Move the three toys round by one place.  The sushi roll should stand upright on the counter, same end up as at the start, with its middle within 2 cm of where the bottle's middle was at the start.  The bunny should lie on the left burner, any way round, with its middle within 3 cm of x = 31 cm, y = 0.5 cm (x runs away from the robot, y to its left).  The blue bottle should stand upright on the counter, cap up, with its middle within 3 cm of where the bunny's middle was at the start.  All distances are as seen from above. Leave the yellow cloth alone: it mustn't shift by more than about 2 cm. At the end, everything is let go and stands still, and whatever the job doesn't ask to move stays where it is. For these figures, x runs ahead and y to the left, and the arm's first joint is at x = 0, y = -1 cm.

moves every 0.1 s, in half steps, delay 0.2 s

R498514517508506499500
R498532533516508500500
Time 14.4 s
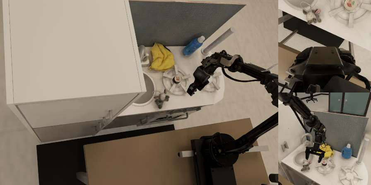C564 R610676317498592462417477449056

R496544547523514498500
R498550551524516497500
R500536534515510497500
R500538534515512497500
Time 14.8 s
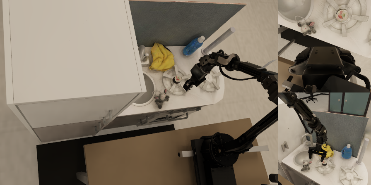C564 R609682325497597474413484452056

R499542544522516496500
R499536531514512496500
R499532523511508496494
R499532526512508495494
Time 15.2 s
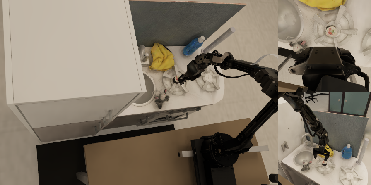C564 R609689333496599488408492461056

R500530518510506495500
R500526516508504497500
R499518510505500497500
R499516504
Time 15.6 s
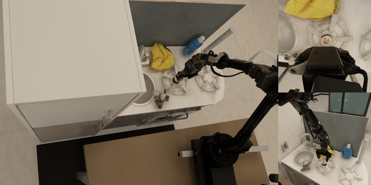C564 R609694338498600496405497469051

R499518504503498497500
R499518504
R499518504
R497518503501498498500
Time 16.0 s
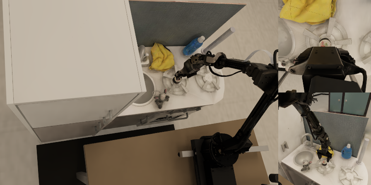C564 R609696340499600499404498471051

R497516503
R498512499
R498508499
R498504499
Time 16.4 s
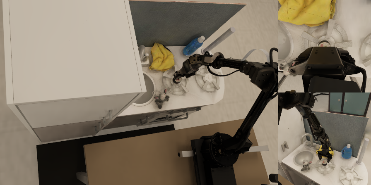C564 R609698341499600499404499472051

R498504499
R498504499
R498504499
R497504497
R498504499
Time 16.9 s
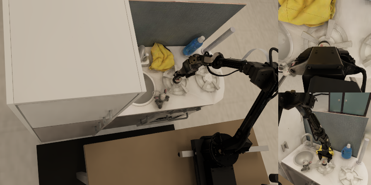C564 R610699341499600499404499471051

hold
hold
hold
hold
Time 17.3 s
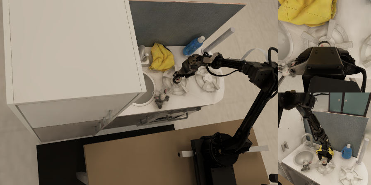C564 R609699341500600499404499471051

R500510497
R498518499
R498522496
R500516497
R498512499
R499512502
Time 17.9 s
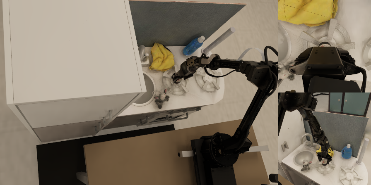C564 R609702340500600499405500470051

R499514502
R499514502
R500508503
R500504503500502500460
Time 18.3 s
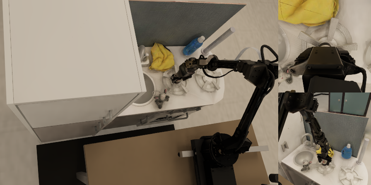C564 R609705340500600499405500470051

R500500503502502501460
R500500503502502501464
R500502500500502500469
R500502500500502500469
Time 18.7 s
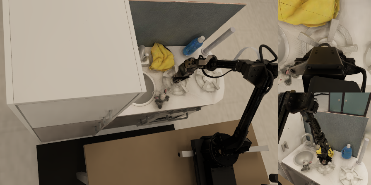C564 R609706340500600500405500469031

R502500501500502500470
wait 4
R503484503
R506466508
R521466531500512500490
R535472554502524501490
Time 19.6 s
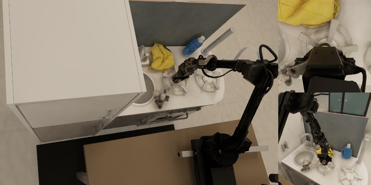C564 R609706340500600500405500470031

R530484539502518501490
R535498536500520500490
R537508543497526500490
R536508544498524499490
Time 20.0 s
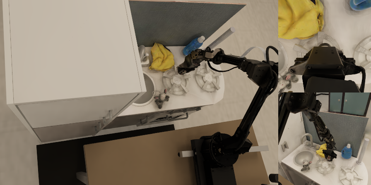C564 R613701349500600503402500481031

R535512533497522500490
R529514528497518500490
R523512522497514500490
R520510517498512499490
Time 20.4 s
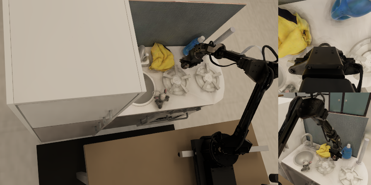C564 R618702357499600503400500495031

R514506512498510499490
R509508505
R509508502
R507510501
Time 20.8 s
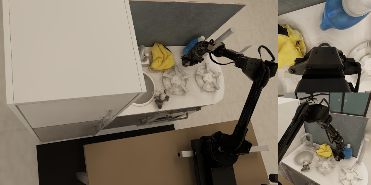C564 R622705361500600503400499505031

R507510501497502500490
R507510504
R507508501500502500490
R506504500
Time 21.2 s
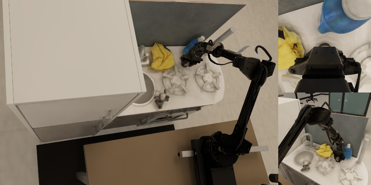C564 R622708362499600502400499506031

R504498498
R505500497
R504498498
R505500497
R506498500
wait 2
R501500498498502499520
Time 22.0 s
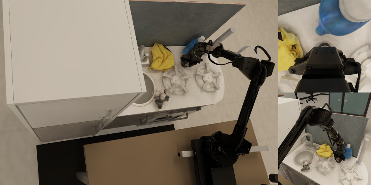C564 R623709362499600502400499506031

R500498500500500500520
R499498502500498500516
hold
hold
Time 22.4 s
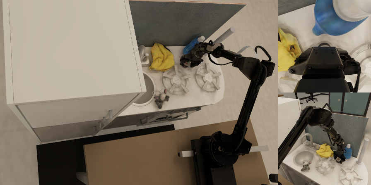C564 R623709362500600502400500508049

hold
R492480493500498500506
R488462487500498500506
R473458467500488500500
R462464452500478500500
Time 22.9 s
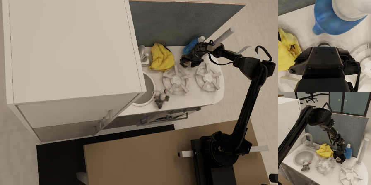C564 R623709362500600502400500508052

R455472448500476500500
R449476448502474501500
R449478446502472501500
R449482443502474501500
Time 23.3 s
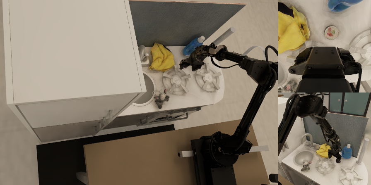C564 R618701352500600499400500497055

R463486463503482500500
R463488463503482500500
R458486451502478501500
R450484441500472500500
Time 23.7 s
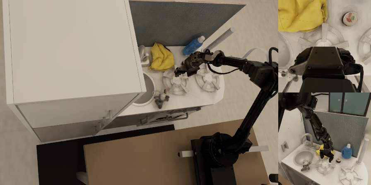C564 R611698343500600499401500484055

R463488460502480501500
R463488460502480501500
R457486449503478500500
R452486445503474500500
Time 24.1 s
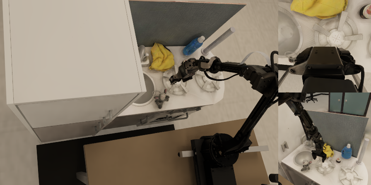C564 R603696333500600499405500469055

R468490467502482501500
R474494472502486501500
R476496469502488501500
R475496468500486500500
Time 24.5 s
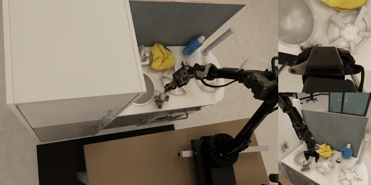C564 R597694325500600500410500457055

R478496473500488500500
R483498477502490501500
R486502483502494501500
R487504484
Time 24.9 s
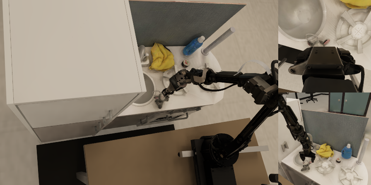C564 R593693320501600499413500450055

R489506485
R489508485502498501500
R490508487
R493508486
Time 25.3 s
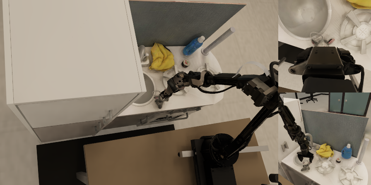C564 R591694319500600500415500448055

R495506490
R497504492
R497502495
R497502495
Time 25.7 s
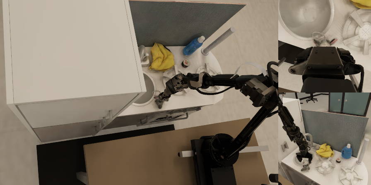C564 R590695318500600501415500447055

R498502493
R500502494
hold
hold
hold
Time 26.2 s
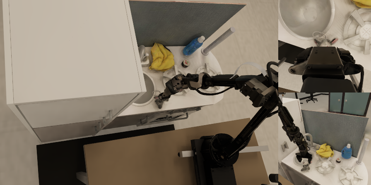C564 R590695317500600501415500447055

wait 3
R498516499
R500530497
R501522496
R500518500
R497520503
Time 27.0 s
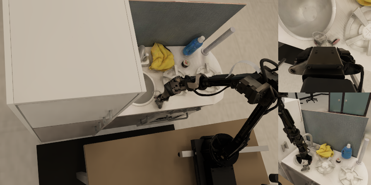C564 R590698316500600501415500448055

R499522502
R497518503
R496510505
R495508506
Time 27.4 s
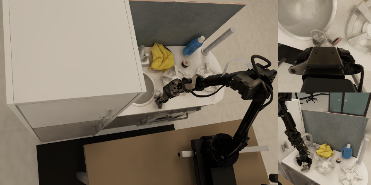C564 R591702315500600499414500449055

R496510507
R496514507
R496514507
R495508509
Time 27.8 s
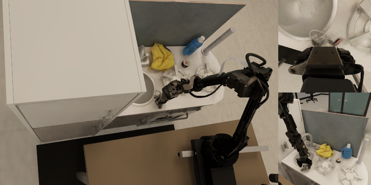C564 R591705315500600499414500450055

R496502507500496500460
R495498509502496501460
R496498507502496501460
R496498507502496501460
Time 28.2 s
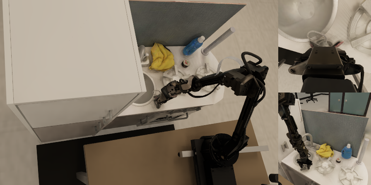C564 R591707315500600499414500450041

R495498506502496501460
R497498503500498500460
R499498504
hold
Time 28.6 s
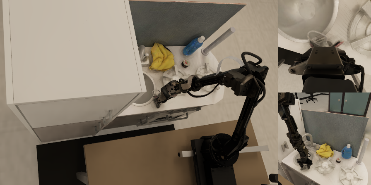C564 R590706315500600500414500448040

hold
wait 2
R502482501
R503462503
R517454517502500501490
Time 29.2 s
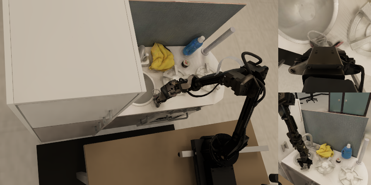C564 R590706316500600500414500448040

R528458529502498501490
R545472539498498499490
R553482551498498499490
R549490550
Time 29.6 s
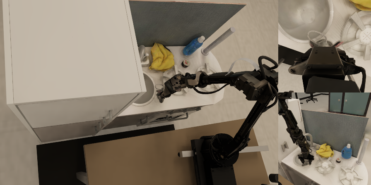C564 R591699319498600501416500445040

R549494547501500498490
R549500545
R543502539498500499490
R536506529
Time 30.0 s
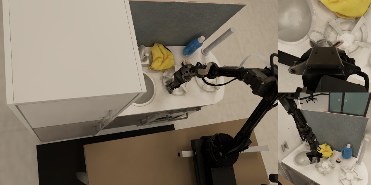C564 R601696330499600502419501442040

R530508523497500500490
R524508518
R522506514
R516504509498500499490
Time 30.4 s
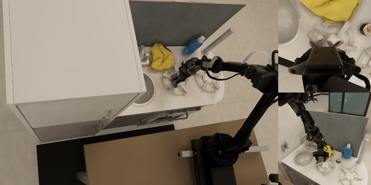C564 R606697336499600502420501440040

R513506506
R512510505
R513514503
R513514503
